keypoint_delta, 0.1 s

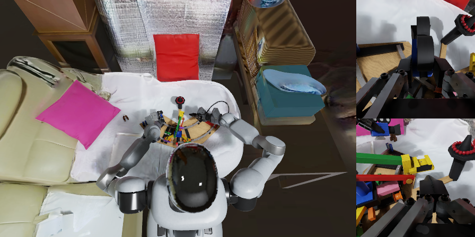R 82 1209 680, -81 43 39, 46 6 89, 0. L -134 1203 650, 9 69 72, 92 -34 21, 28. Camera 1396, 0 88 47, 100 1 0

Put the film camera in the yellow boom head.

R500498502499498500499498500 L516504510479505497529484512
